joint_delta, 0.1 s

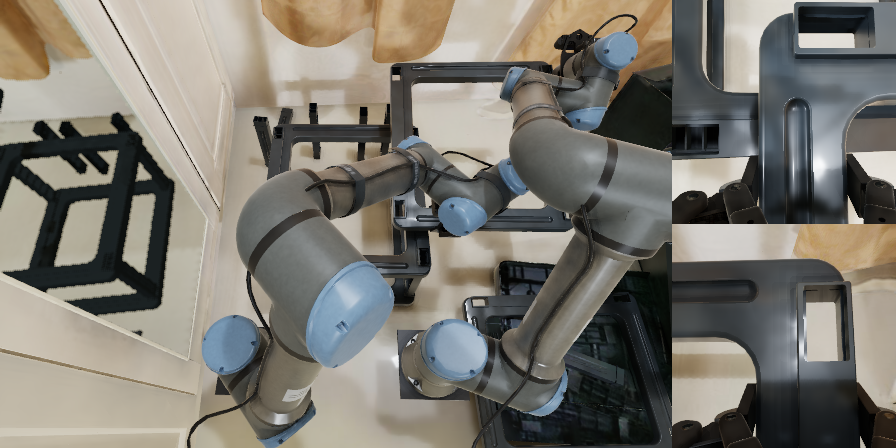R joints -109 -121 -84 -34 100 -17, 723 -560 436, 53 1 -85, 0 -100 -1, 62. L joints -139 -111 -98 -67 111 -143, 343 -235 358, 19 31 -93, 98 1 20, 57. Camera -145 -7 1245, 47 3 -88, 2 -100 -2

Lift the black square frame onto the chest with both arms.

R512510483502491510460 L509516476507496510459
